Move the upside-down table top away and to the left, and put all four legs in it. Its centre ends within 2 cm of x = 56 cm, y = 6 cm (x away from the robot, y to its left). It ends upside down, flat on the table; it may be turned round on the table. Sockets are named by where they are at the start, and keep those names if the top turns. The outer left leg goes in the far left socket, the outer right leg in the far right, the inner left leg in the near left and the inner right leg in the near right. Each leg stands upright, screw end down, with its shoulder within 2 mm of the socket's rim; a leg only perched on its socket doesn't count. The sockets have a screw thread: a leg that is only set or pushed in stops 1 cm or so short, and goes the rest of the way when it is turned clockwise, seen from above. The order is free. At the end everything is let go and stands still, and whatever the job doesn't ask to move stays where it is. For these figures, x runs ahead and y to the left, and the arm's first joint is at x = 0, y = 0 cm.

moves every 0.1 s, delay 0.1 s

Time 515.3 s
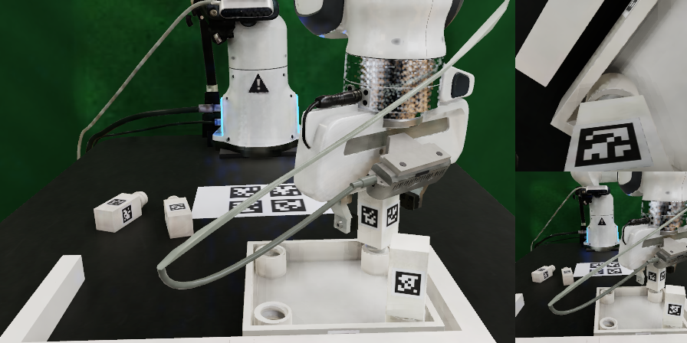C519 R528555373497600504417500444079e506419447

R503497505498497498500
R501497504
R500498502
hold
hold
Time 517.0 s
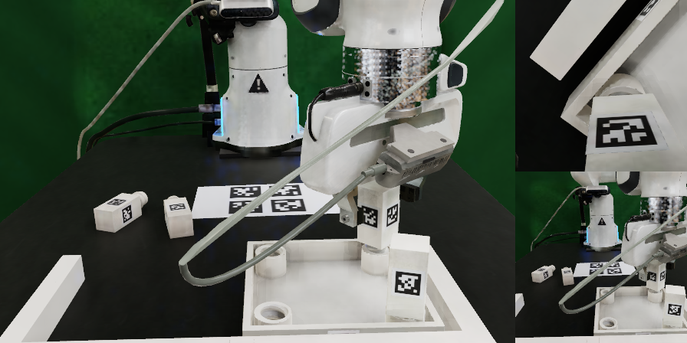C519 R528553373501600499423500436065e504418448

R497499503499497499461
R500498503500498500480
R500498503500499500493
R500498502
R500498502
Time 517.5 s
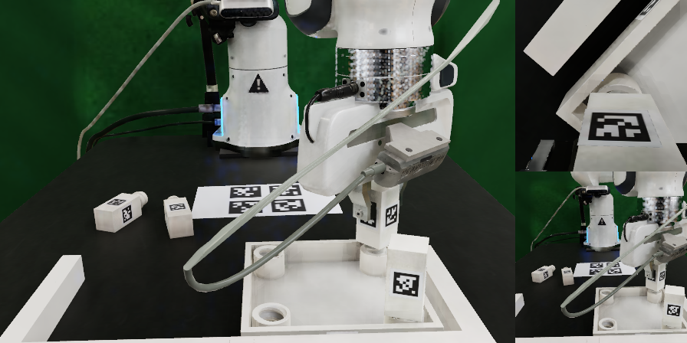C519 R527553373501600498424500435030e503418448

R500498502
R500500502501505501506
R500502501501512501500
R500503500502525501500e499502497
R500503500502535501500e502502498
R500503500502551501500
R500503500502563500500
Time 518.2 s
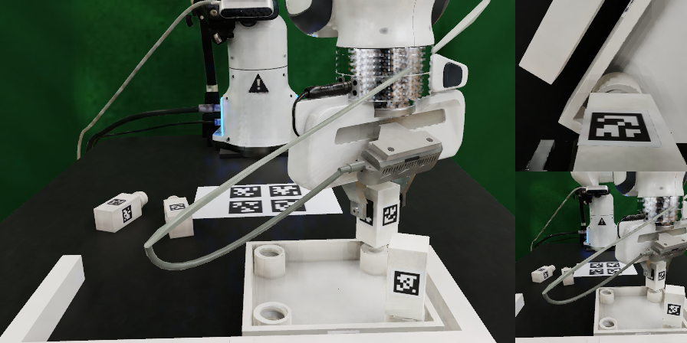C519 R527553374501600498409500460030e504418448

R501503500502571500500
R502503500502575500500
R502502500501577500500
R502502500501578500500
R502502500501578500500
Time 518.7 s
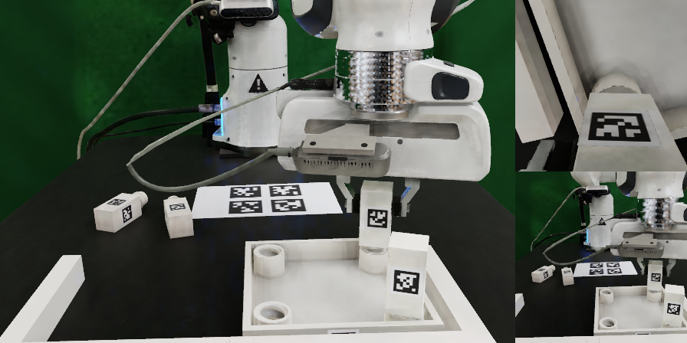C519 R527554374500600499412501548030e509418449

R502502500501578499500
R502502499501578499500
R502502499501578499500
R502502498501578500500
R502503498501578500500
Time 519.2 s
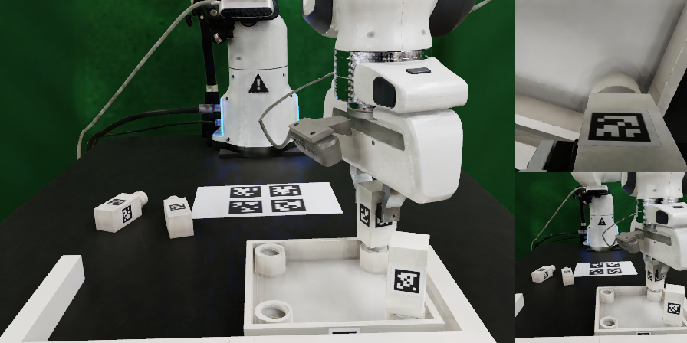C519 R527554374501600499490501600030e515418451

R503503497501578500500e518504501
R503504497501578500500e518505500
R502503496501579500500
R502503496501579500500
R502503495501578500500
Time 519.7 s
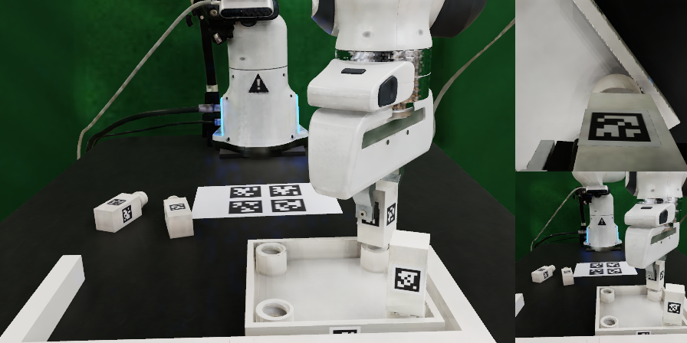C519 R527554375500600499577501564030e520418452

R503503495501578500500
R503503494501578500500
R503502493501578500500
R503502492500578500500
R504502491500577500500
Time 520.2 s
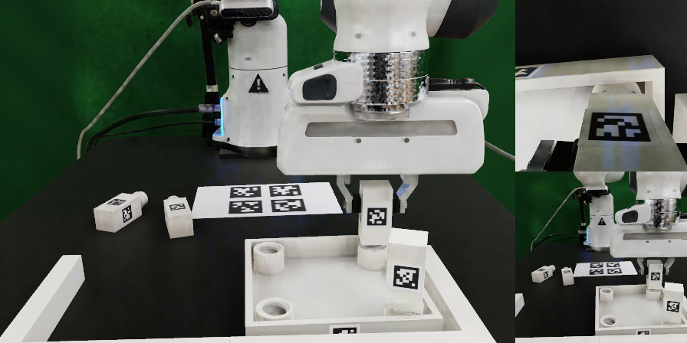C519 R527555376500600499596500472030e527419454

R504502490500577500500
R505502489500577500500
R505502488500574500500e526513502
R506502487500571500500e525514501
R506502487500563500500
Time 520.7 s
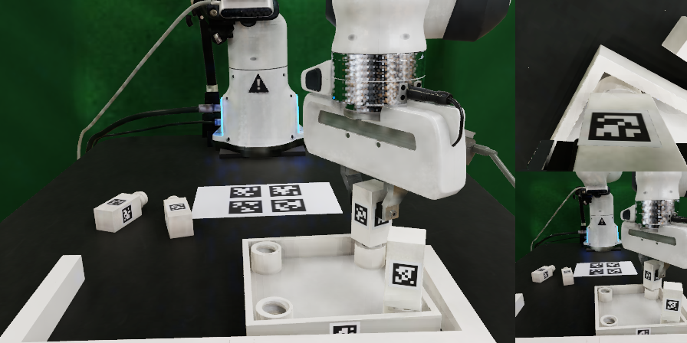C519 R526555377500600499533499406030e533421457

R505501487500556500500
R506501487500545500500
R506501487500537500500
R506500487500525500500
R506500487500515500500
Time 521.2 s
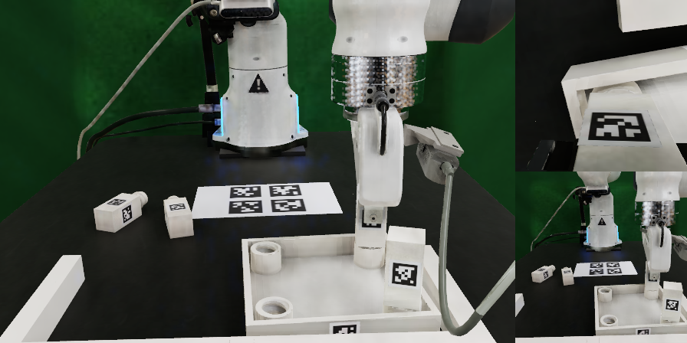C519 R526556377500600500478500402030e537423458

R506499488500508500500
R506499488500505500500
R506499488500503500500
R507499488
R506500489
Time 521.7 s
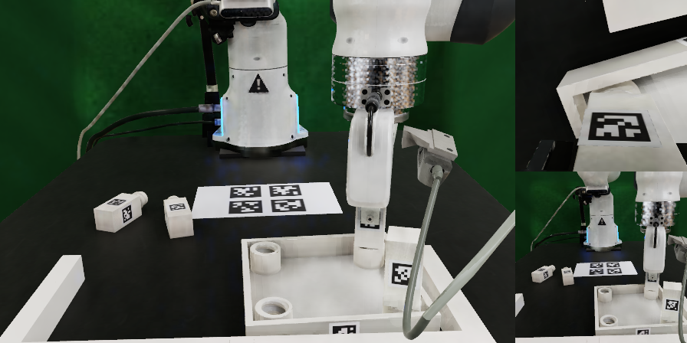C519 R527555376500600500473500404030e538424458

R505500491
R502501495499501500535
R500500498499500500535
R499500501500500500523
R499499502500500500505
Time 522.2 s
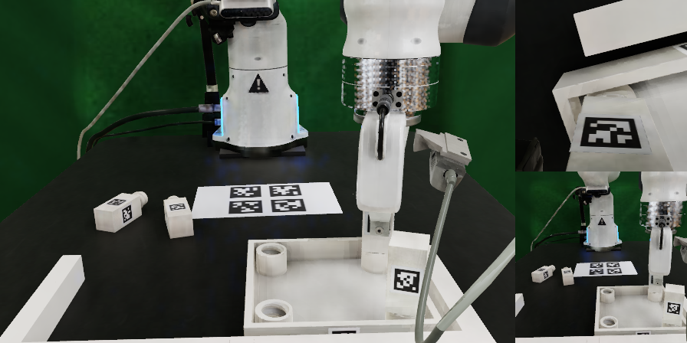C519 R528556373500600499471499404064e541425457

R499499502
R499499502
R500499502
R500499502
R500499502
R500499502
R500499502
R500499502
R500499502
R500499502
R500499502
R500499502
R500499502
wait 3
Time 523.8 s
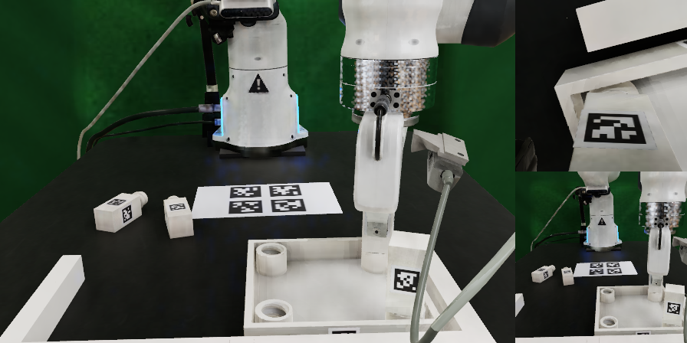C519 R528556374500600500471500404065e541425457

hold
hold
hold
hold
hold
R500500499500476501515
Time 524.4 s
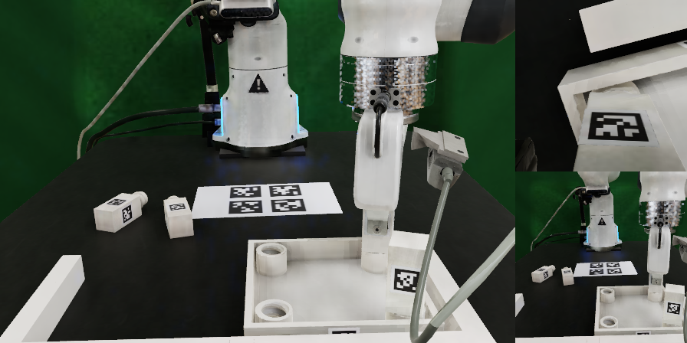C519 R528555374500600500471500404065e540425457

R500500499500452501515
R500501499500434500507
R499500499500426499500
R497492500500447498481
R497484500500469498481
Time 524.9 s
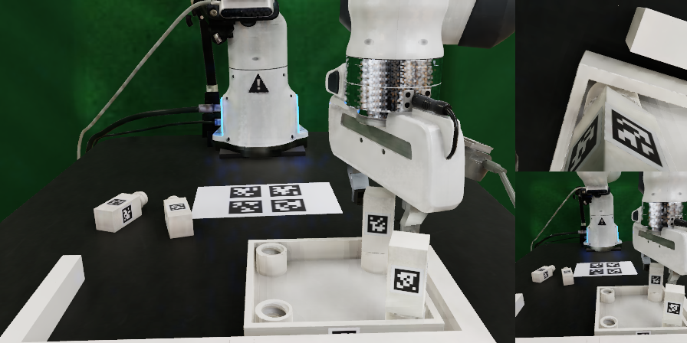C519 R528556374498600499540500408070e536423457

R494473503504481497490
R492466506507483496500
R481464511512481495500
R472464515514480493500
R463471519516478493500
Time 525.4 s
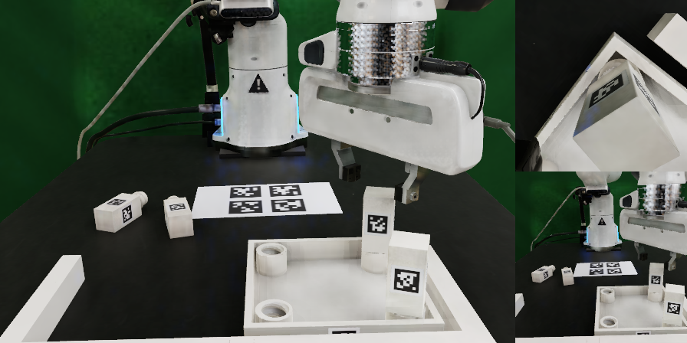C519 R525545375501600506562504422061e527417459

R458478521516478492500
R456487522517477493500
R456493523517477493500
R457499522517476494500
R457503519517476494500
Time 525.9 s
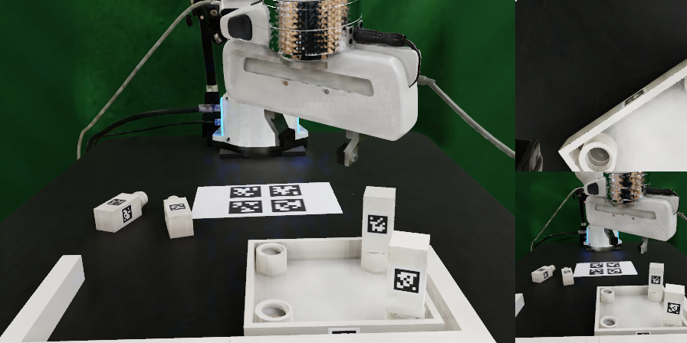C519 R509540383505596527582511444061e517413460

R457506517516476494500
R457508514516477494500e495513477
R456512512517476495500
R456515511518476496500
R457519510518476496500
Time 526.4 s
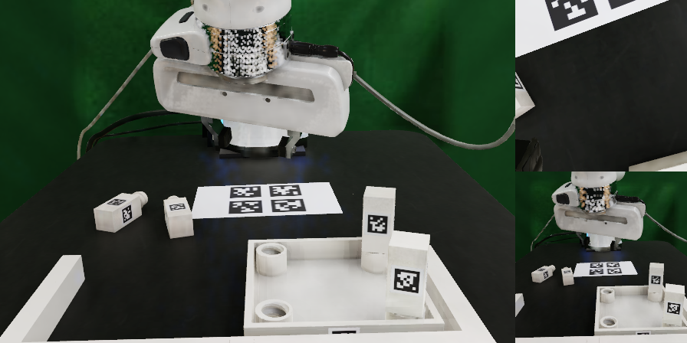C519 R493541392502590544596510474061e513414456

R459522510518476496500
R471518504514483498500
R473518503513484498500
R476516502513485498500
R476515503512486498500
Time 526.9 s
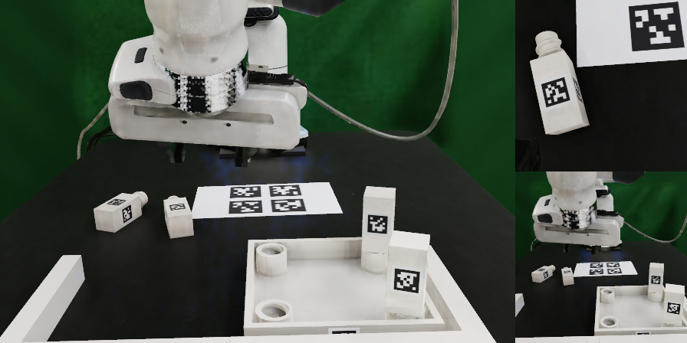C519 R481546398494582556600508499061e513419449

R480513501510490499500
R482512500510490498500
R485511499510490498500
R486511498510490498500
R487510498510491499500
